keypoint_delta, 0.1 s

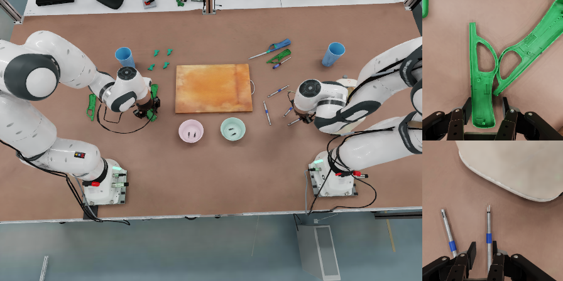R 427 1055 495, 25 96 14, 47 0 -88, 30. L -320 1088 525, 0 100 1, 80 -1 60, 50. Camera 1098, -1 94 33, 100 1 0

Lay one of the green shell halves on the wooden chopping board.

R500500500 L496496498499500500499500500
